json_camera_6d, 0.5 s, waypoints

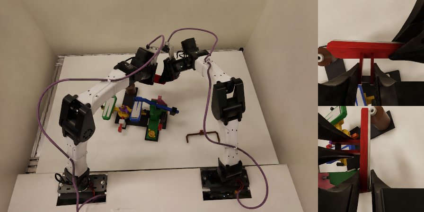R 11 -129 987, -87 20 44, 33 -43 84, 14. L -42 -127 971, 27 -18 95, 94 28 -22, 22. Camera 945, -1 -51 -86
{"right": {"position": [0.011, -0.129, 0.987], "rotation": [-0.360, -0.881, -0.307, 0.325, -0.427, 0.844], "gripper": 0.014}, "left": {"position": [-0.042, -0.127, 0.971], "rotation": [0.222, -0.944, -0.243, 0.936, 0.276, -0.217], "gripper": 0.022}}

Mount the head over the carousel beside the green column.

{"right": {"position": [0.011, -0.129, 0.987], "rotation": [-0.359, -0.879, -0.315, 0.325, -0.434, 0.840], "gripper": 0.040}, "left": {"position": [-0.041, -0.126, 0.970], "rotation": [0.216, -0.945, -0.245, 0.936, 0.271, -0.224], "gripper": 0.008}}
